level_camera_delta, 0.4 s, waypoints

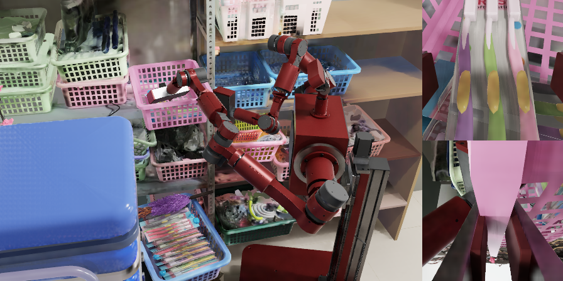R -42 889 1571, -84 0 55, 1 100 0, 11. L -214 959 1709, -36 67 65, 87 0 49, 71. Camera 2012, 0 56 83, 100 0 0

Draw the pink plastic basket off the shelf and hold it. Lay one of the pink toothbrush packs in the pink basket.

R500500500500500500489 L519461470500500499499
